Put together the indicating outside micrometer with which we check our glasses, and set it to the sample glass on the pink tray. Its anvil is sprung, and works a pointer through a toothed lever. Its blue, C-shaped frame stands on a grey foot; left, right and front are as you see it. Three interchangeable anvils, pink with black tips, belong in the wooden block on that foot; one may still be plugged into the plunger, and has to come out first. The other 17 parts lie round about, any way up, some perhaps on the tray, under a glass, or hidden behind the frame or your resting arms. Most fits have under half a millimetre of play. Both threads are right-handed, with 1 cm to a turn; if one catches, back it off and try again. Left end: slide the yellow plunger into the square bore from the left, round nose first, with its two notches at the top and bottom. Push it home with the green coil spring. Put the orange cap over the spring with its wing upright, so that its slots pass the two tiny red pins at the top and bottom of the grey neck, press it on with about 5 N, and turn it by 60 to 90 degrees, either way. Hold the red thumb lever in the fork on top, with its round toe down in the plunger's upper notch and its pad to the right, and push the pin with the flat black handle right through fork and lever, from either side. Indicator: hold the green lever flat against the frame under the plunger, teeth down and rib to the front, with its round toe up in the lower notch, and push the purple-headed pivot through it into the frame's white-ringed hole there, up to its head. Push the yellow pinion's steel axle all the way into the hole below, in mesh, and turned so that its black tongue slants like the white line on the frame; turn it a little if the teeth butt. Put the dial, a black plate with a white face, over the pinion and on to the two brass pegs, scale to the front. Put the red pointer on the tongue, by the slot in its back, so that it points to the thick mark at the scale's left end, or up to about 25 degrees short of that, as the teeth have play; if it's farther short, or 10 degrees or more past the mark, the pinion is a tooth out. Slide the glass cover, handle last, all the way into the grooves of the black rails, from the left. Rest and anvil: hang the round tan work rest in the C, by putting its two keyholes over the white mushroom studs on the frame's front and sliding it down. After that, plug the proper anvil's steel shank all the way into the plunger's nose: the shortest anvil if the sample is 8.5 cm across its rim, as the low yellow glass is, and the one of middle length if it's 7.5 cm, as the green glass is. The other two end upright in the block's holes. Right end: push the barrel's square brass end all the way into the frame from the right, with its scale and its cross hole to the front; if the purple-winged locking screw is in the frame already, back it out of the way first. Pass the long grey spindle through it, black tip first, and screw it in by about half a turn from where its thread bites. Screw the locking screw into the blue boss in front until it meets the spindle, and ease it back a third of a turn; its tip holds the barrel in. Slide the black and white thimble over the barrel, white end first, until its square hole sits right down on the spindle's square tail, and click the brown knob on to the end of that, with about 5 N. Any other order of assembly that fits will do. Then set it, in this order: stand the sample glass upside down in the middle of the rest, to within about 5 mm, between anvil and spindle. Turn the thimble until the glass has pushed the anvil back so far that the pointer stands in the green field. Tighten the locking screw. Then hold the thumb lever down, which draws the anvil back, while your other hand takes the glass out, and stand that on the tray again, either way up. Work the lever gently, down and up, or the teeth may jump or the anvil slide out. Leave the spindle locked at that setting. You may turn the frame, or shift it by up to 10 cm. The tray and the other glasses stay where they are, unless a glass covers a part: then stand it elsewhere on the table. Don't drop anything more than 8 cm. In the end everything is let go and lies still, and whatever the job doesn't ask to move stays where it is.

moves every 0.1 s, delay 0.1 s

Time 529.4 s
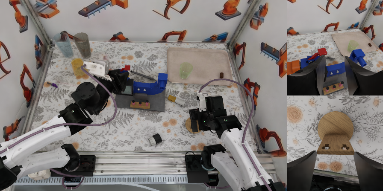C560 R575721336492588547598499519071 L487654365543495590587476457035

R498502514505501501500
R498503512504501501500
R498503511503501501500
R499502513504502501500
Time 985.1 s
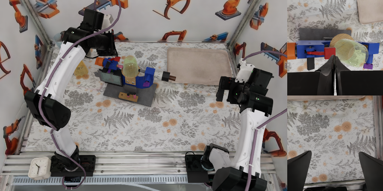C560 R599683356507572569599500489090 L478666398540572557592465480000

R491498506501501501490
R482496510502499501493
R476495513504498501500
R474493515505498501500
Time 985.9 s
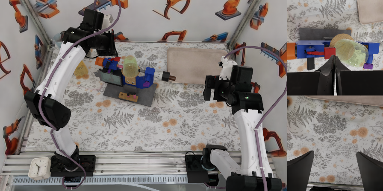C560 R582683359495571570600501506081 L478666398540572557592465480000

R473489525507499502500
R472488526508498502500
R472486526509498502500
R472484527509498503500
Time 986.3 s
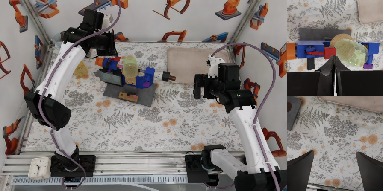C560 R571683362488571570599502515081 L478666398540572557592465480000

R471483527509498503500
R470481528509498503500
R468478529510498504500
R467475530511498505500
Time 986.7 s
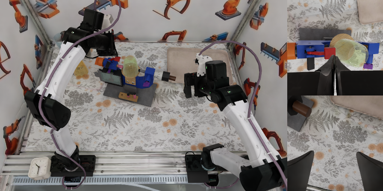C560 R561684366481570569597502524081 L478666398540572557592465480000

R467475530511497505500
R466476529511497505500
R465476529511497505500
R464476529511496505500
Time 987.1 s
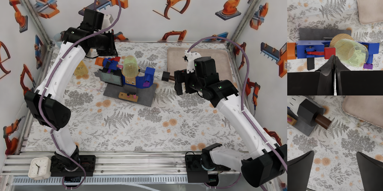C560 R549683370473568569594502534081 L478666398540572557592465480000

R464475529510496505500
R463475529510496506500
R462475529510496506500
R462476528510495506500
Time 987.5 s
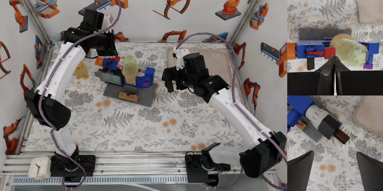C560 R540682374467566568591502541081 L478666398540572557592465480000

R461477528510495506500
R461477527510495506500
R459477527510494506500
R459477526509493506500
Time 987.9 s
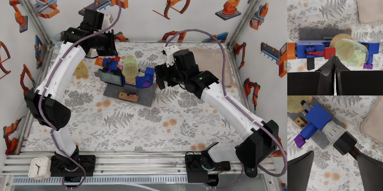C560 R530682378462564567588502548081 L478666398540572557592465480000

R459477527509493506500
R451477525509490507500
R451480523509489507500
R454479523509490506500
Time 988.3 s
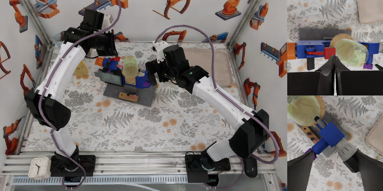C560 R520680382457562566584501554081 L478666398540572557592465480000

R455478524509491507500
R455478524508490507500
R455480522508490506500
R457481521507491506500
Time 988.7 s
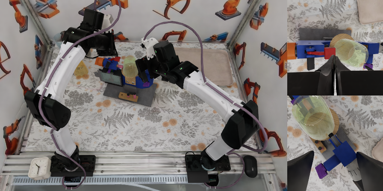C560 R509679386450559563579501561081 L478666398540572557592465480000

R460482519507491506500
R465483517507492506500
R471485517506495506500
R474486517506496506500
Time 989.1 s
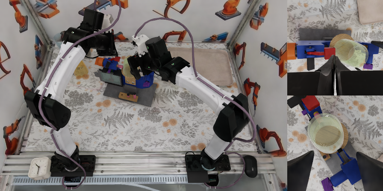C560 R501678389445557561574501567081 L478666398540572557592465480000

R476486517506497506500
R478487516506498506500
R480489515505498505500
R481491514505499505500
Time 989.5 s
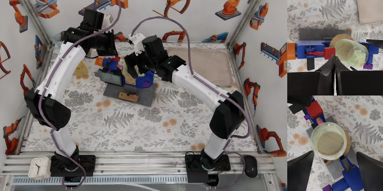C560 R497679391444557560573501568081 L478666398540572557592465480000

R483493514505499505500
R484493513505499505500
R485492513505499505500
R487492512504499504500
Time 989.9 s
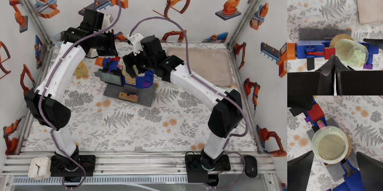C560 R496679392443556560573500569081 L478666398540572557592465480000

R487493511504499504500
R487492511504499504500
R488491510504499504500
R489491509504499504500
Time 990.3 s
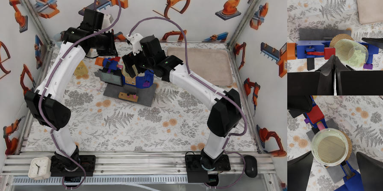C560 R495680394442555560573500569081 L478666398540572557592465480000

R492491506503499503500
R496493503502500502500
R498496501
hold
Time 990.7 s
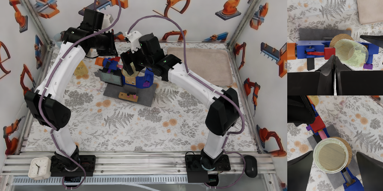C560 R493677395441552562572500569081 L478666398540572557592465480000

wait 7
L501501502501500499500
L502501504502500499500
L501507503
L500513501
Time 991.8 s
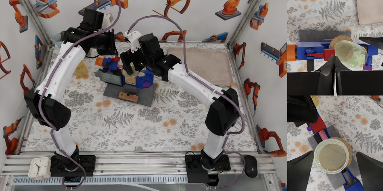C560 R492677395440551562572500569081 L478666400540570559591465479000

L499517497
L498511495499500500500
L499503495
L498499494
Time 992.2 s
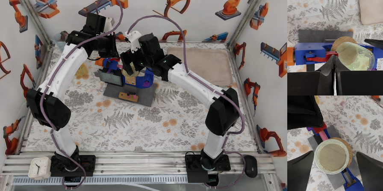C560 R492677395440551562572500569081 L479671401540571558592465480000

L498500492
L497501491
L497502491
L497503490
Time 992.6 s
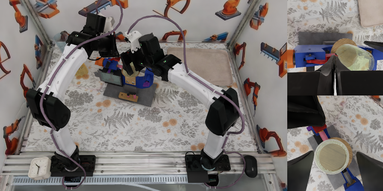C560 R492677395441552562572500569081 L479671401540570559591465479000

L497504490
L497505489
L497506489
L497507489
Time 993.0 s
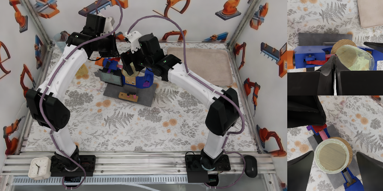C560 R493678395441552561572500569081 L479671402540569560591465479000

L496508489
L496509489497501501500
L496511488496501501500
L496512487496501502500
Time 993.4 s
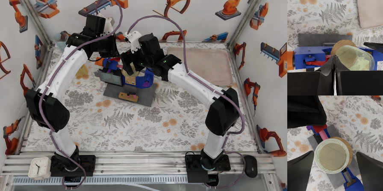C560 R493678395441552561572500569081 L479672402541568560591464479000

L496512487496500502500
L495511487496500502500
L495511487495500502500
L495511487495500502500
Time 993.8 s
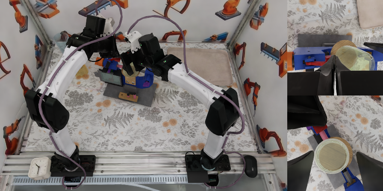C560 R493678395441552561572500569081 L479672402541568561591464478000

L495511487495500502500
L495511487495500502500
L495510487495501502500
L496509489495501503500
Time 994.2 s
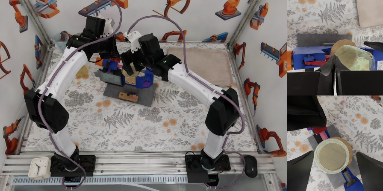C560 R493678395441552561572500569081 L479673401542568560591464478000

L496507491496500503500
L496507492496500502500
L496506493496500502500
L496506493497500502500
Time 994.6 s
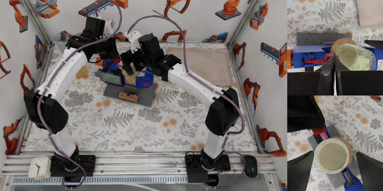C560 R493678395441552561572500569081 L479673400542569560591464478000

L497505495497500502500
L498504496498500502500
L498504497
L498504498
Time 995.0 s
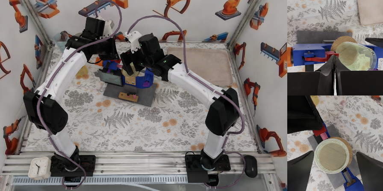C560 R493678395441552561572500569081 L479673399541569559591464479000

L498504498
L498504498
L498504499
L498504499
L498504499
L498503499
L498503499
L498503499
L499503499
L499503499
L499503499
L499503499
L499503499
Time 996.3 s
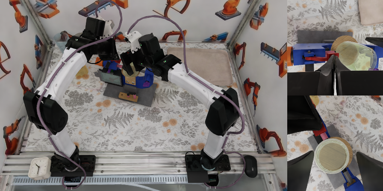C560 R493678395441552561572500569081 L479673399541569559591464479000

R498500499 L499503499
R496500497 L499503499
R496500497 L499503499
R497500498 L499503499
L499503499
L499503499
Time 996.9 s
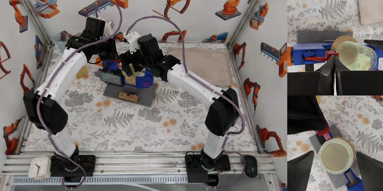C560 R491678394440552561571500570081 L479673399541569559591464479000

L499503499
L499503499
L499503499
L499503499
L499503499
L499503499
L499503499
